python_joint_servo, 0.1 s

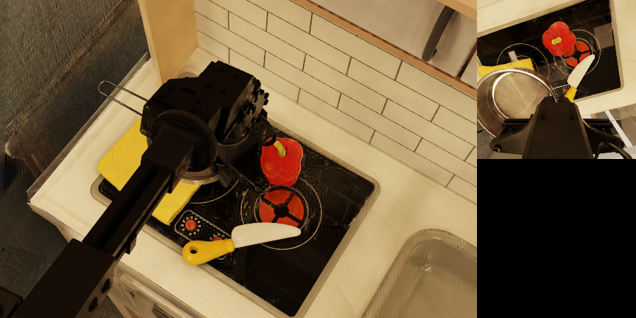R joints 8 10 13 1 64 24, 317 42 118, -1 1 -100, -30 -95 -1, 7. Camera 96 -113 765, 34 22 -92, 54 -84 0
arm.servo_j([0.146, 0.174, 0.235, 0.024, 1.124, 0.419])
arm.gripper.move(0.007)

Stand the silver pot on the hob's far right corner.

arm.servo_j([0.043, 0.206, 0.181, 0.013, 1.151, 0.444])
arm.gripper.move(0.000)
